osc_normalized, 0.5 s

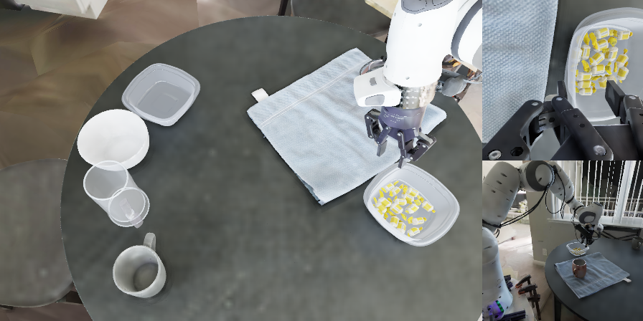R 676 112 121, 3 28 -96, 1 96 28, 46. Camera 1140 153 763, -30 -35 -89, -74 67 -1

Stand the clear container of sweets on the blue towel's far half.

[-0.004, 0.000, 0.009, 0.000, -0.004, -0.001, -0.05]
